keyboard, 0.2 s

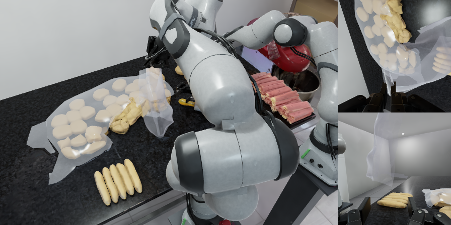R 60 885 962, -62 -9 -78, -78 8 62, 60. L -74 596 823, -55 81 19, 39 45 -80, 9. Camera 1057, 0 72 70, 100 0 0

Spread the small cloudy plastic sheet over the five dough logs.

R> a2 s1 j1 L> r5 w1 e1 x9
